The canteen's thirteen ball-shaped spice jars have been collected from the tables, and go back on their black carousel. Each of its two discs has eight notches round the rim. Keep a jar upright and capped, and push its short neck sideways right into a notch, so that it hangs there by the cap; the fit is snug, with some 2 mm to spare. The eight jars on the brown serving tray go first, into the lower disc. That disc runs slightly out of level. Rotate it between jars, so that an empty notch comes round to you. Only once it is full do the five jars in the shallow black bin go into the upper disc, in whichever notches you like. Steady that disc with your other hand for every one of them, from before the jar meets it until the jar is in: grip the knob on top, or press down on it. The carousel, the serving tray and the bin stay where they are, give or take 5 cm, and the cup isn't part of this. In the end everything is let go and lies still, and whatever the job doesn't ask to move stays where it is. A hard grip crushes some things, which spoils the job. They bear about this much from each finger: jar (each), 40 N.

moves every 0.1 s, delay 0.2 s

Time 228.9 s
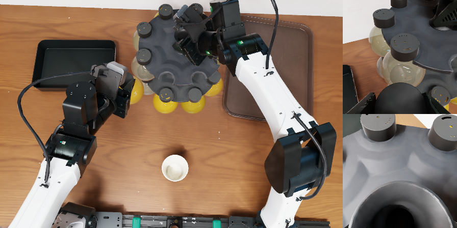C571 R503674359440565547559497581039 L468670330539540583591499458040

L533499488501503499500
L522499492
L516499500501500499500
L515501504
L517500505501501500500
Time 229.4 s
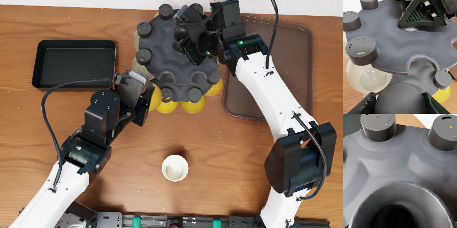C571 R503674359440565547559497581039 L481670325544539580588499452040

L515495505
L512490506504501498500
L511486506504501498500
L510485506504501498500
L511484506504501498500
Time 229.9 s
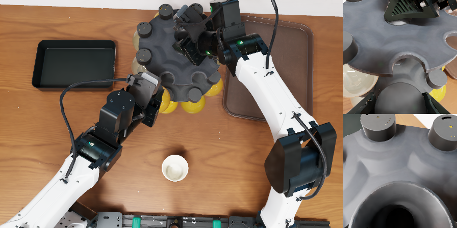C571 R503674359440565547559497581039 L486674326545542579587500450040

L511484506504501498500
L511483506504501498500
L508483506504500497500
L505483505505500497500
L503483505505499497500
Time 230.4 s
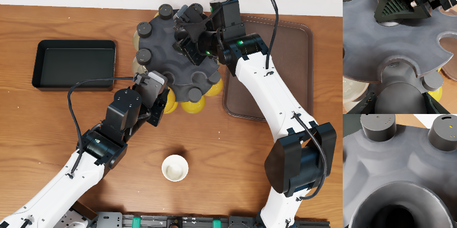C571 R503674359440565547559497581039 L490675327547543577586500448040

L503484504504499498500
L502486503503500498500
L502486503503500498500
L502488503503500499500
L501491502
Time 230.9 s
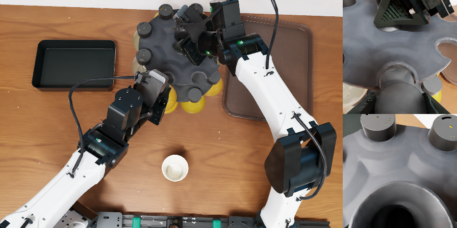C571 R503674359440565547559497581039 L491673327547541578586499449040

L500494501
L500497500
L500498500
L500497500
L500498500
L500498500
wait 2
L501499502
L503499506
L504499509
L504503510498500501500
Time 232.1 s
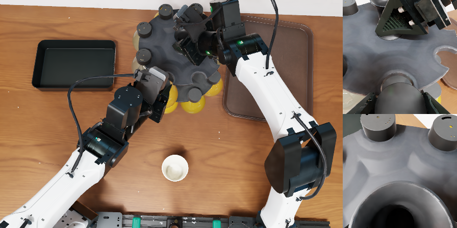C571 R503674359440565547559497581039 L491671328547539579586500449040

L504503510
L504502510
L503501508
L504501509
L505501509499501500500
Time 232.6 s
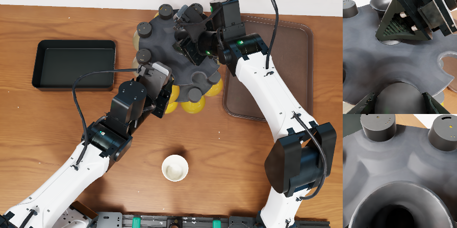C571 R503674359440565547559497581039 L493671331546540579586500450040

L505501508
L503500505
L502500503
L502500503
L502500503
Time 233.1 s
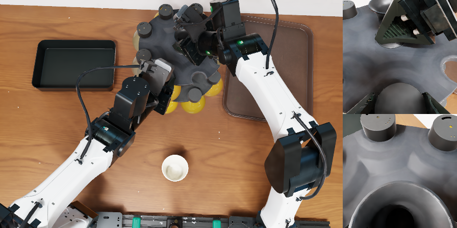C571 R503674359440565547559497581039 L494671333546540579587500450040

L502500503
L502500501
hold
hold
hold
hold
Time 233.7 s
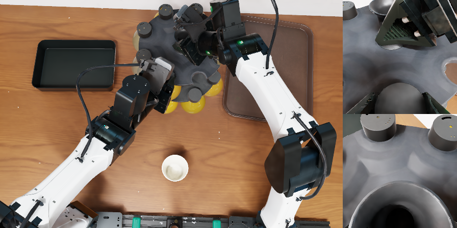C571 R503674359440565547559497581039 L494671334546540579586500450040

hold
R499498500 L501500499500501500519
R499496500 L501500499500501500519
R499495501 L500502500500500501511
R499495501 L497505500
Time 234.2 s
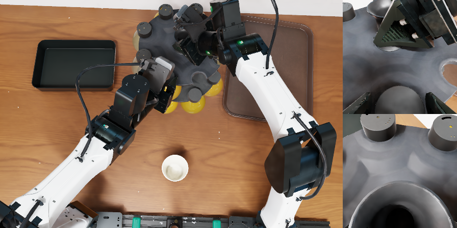C571 R503674359440565547559497581039 L495670334548540578586499448053

R499494501 L497505500
R499495501 L497505500
R499495501 L497505500
R499495501 L497505500
R499495501 L498505500
R499495501 L498505499
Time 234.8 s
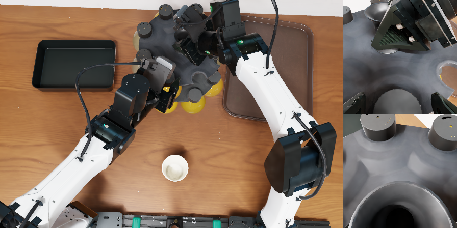C571 R503674359440565546559497581039 L495670334548539578585499448058

R499495501 L498505499
R499495501 L498505499
R499495501 L499504499
R499495501 L499505499
R499495501 L500504499
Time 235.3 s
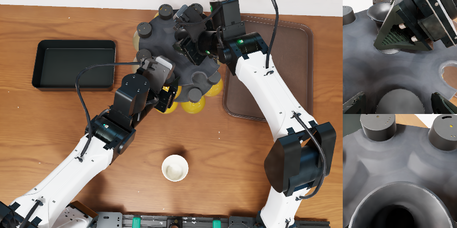C571 R503674359440565546559497581039 L495670334547539579586500448058

R499496501 L500504499
R500496501 L500502499
R500497500
R499497500
R499497500
R500497500
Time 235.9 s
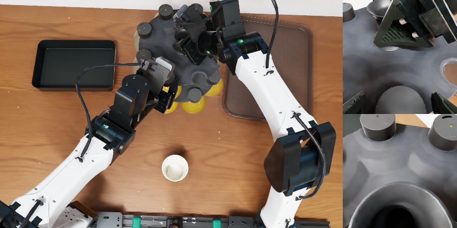C571 R503674359440566546559497581039 L494671334547540579586500449058

R500497501
R500497500
R499497500
R500497500
R500497500
R500497500
R500497500
R500497500
R500496500501500501535
R500495500501500501535
R500494499500500501518
R500493499
R504490495
R508489492
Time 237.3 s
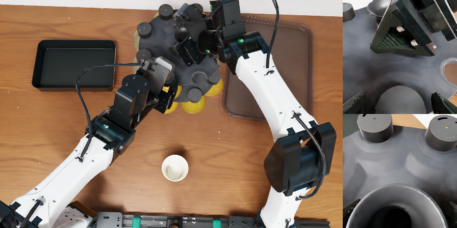C571 R503673360441565547560497580073 L494671334547540579586500449058

R517482486 L497498495
R524474482 L494495490
R530473476502498501500 L490489482
R531479472502496501500 L487479476502500498500
R525491473500495500500 L488478479503500498500
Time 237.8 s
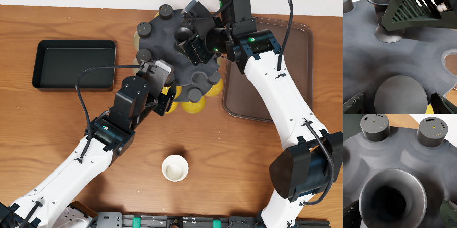C571 R509666357442565549563497578073 L493673332546543577586500449058

R522500475498494500500 L488481479503500498500
R518506476498494500500 L489487479
R517507477498494500500 L489489479
R513505479498494500500 L491488483502500498500
R510504482499494500500 L492489486
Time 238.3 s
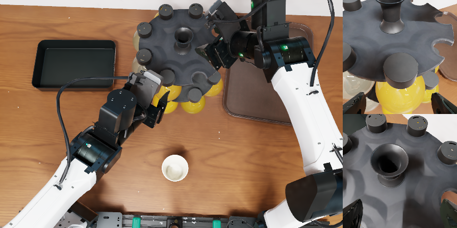C571 R520658350443564551564496577073 L488669324546543578586500449058

R505507486499494500500 L495492491
R504510486498494500500 L496493492
R504511486497494500500 L496495493
R506510486497495500500 L496494492
R506508486498495501500 L496493492
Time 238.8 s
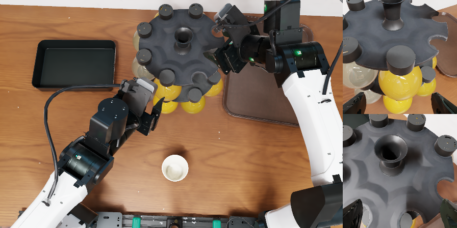C571 R524656346443564551563495577073 L485666319547542578586500449058

R505507486499495501500 L496493491
R504508486498495501500 L496494492
R501509488498495500500 L498495495
R500511490498495500500 L499496497
R499512491498495500500 L499496498
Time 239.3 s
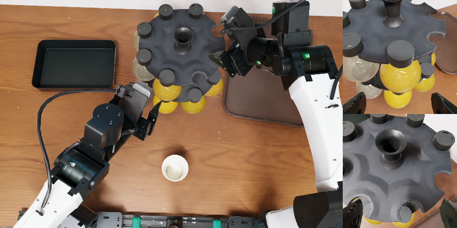C571 R527655344443564551563495577073 L483666315547542578586500449058

R499512491497495501500 L500496498
R499511492497495501500 L500495498
R499511492497495501500 L500495499
R498509494499496500500 L500496499
R498506496 L500498499
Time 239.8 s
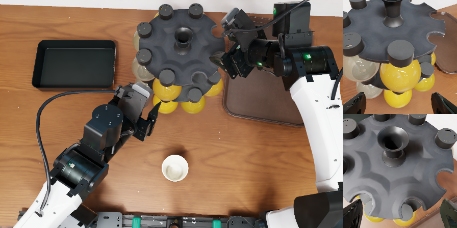C571 R528656342442565549562496578073 L483665315547541578586500449058

R499502498
hold
hold
hold
hold
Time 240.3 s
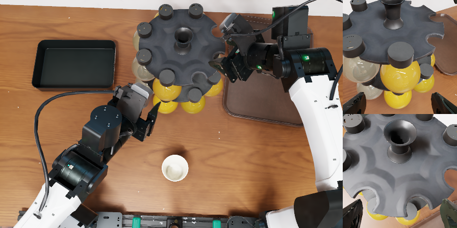C571 R527658341440565547560497580073 L483665315547540579586500449058

hold
hold
hold
hold
hold
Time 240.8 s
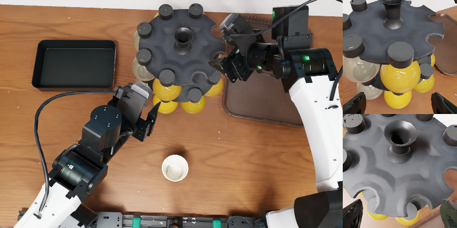C571 R527658341440565547559497580073 L483665315547540579586500449058

hold
hold
hold
hold
hold
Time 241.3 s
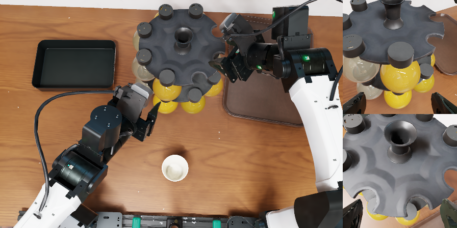C571 R527658341440565547559497580073 L483665315547540579586500449058

hold
hold
hold
hold
hold
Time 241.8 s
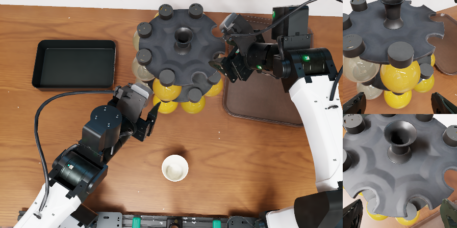C571 R527658341440565547559497580073 L483665315547540579586500449058

done
